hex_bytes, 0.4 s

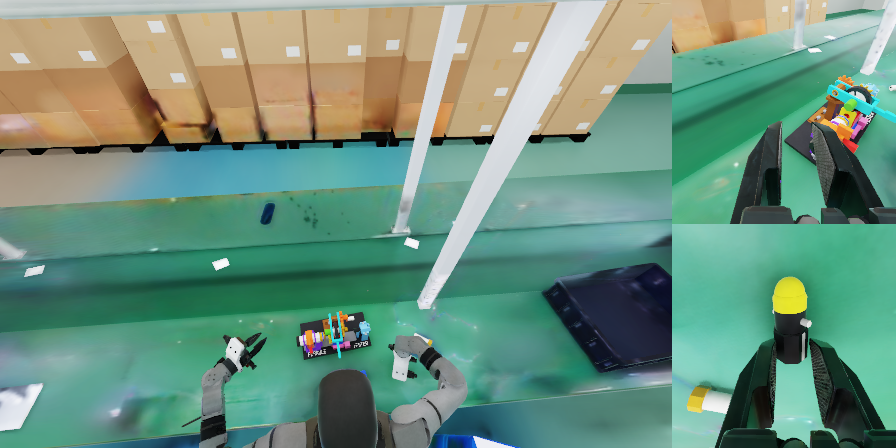R 235 1107 306, 11 99 5, -96 10 28, 22. L -249 895 310, 59 23 78, 80 0 -60, 20. Camera 1129, -1 75 66, 100 1 0

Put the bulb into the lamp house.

7F97FA7FB7F47FC80DFFF800800800800800800C3E
